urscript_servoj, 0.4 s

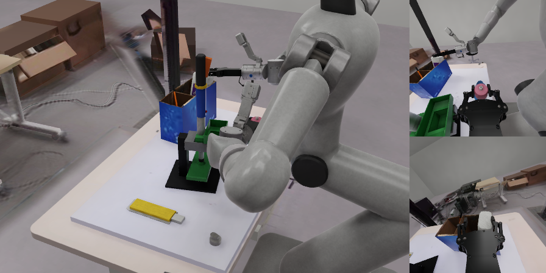R joints 21 70 -72 -101 77 -40 -20, 487 -311 211, 98 12 -13, 9 -96 -26, 71. L joints -19 63 72 -120 -32 -10 -24, 192 -18 222, 4 -97 -26, -100 -4 0, 37. Camera -165 1132 935, 35 -76 -54, -91 -42 0
servoj([0.3726, 1.2153, -1.2485, -1.7639, 1.3429, -0.7029, -0.3493]) # right
rq_move(0) # right
servoj([-0.3238, 1.0955, 1.2485, -2.0959, -0.5519, -0.1744, -0.4229]) # left
rq_move(120) # left

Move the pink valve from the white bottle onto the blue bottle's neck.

servoj([0.2903, 1.3928, -1.3146, -1.8365, 1.2581, -0.8017, -0.0523]) # right
rq_move(255) # left
